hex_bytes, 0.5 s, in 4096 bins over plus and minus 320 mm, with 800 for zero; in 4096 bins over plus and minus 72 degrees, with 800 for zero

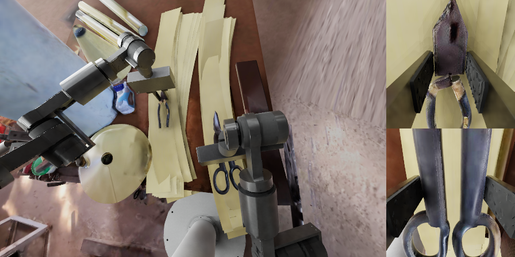R 25 614 89, 0 100 0, 99 0 16, 59. L -243 651 387, 0 100 0, 100 0 8, 31. Camera 694, -14 94 32, 99 15 0

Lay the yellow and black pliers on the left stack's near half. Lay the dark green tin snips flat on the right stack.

80080992F8007FE802CEC7FB80384E800800800FFF
